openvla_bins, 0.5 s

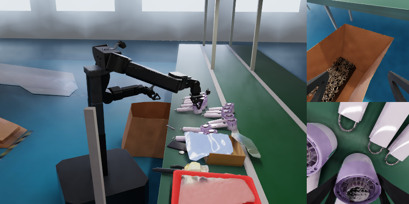R 313 32 2048, 16 94 31, 20 28 -94, 62. L 30 -53 2544, 73 35 59, 44 42 -79, 99. Base. Camera 784, 0 -94 -34

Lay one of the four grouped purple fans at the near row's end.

129 128 130 129 129 129 53 128 128 128 128 128 128 253 128 128 128
